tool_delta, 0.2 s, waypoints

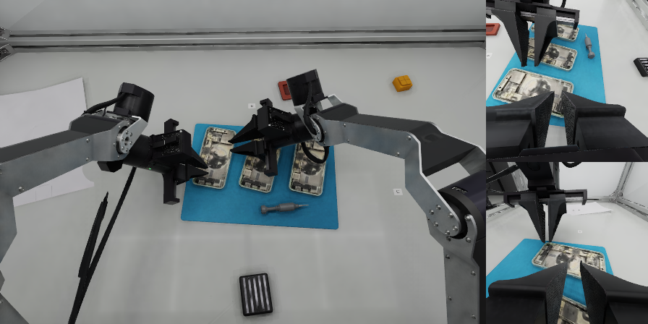R -17 592 308, -87 50 -1, -3 -4 100, 21. L -82 589 250, 65 76 8, 9 3 -100, 14. Camera 636, 0 91 41, 100 0 0

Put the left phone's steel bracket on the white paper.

R500500501500499499499 L508502512499500502501
